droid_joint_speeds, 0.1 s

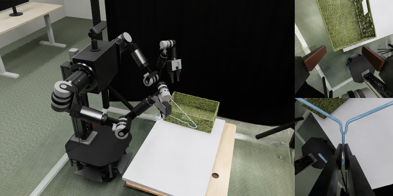R joints 158 -103 -102 -64 24 127 -21, 597 -105 217, -1 23 -97, 80 -59 -14, 4. L joints -131 -103 103 -119 -22 141 -17, 583 313 266, 21 -33 -92, -37 -90 24, 74. Torso joints 474. Base. Camera 944 -1463 1326, -26 78 -56, 95 32 0

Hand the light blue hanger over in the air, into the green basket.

[0.09, -0.18, 0.09, 0.04, 0.02, -0.04, 0.11, 1.00, -0.06, 0.03, 0.12, -0.06, -0.31, -0.21, -0.17, 0.00, 0.000, 0.000, 0.000, 0.00]
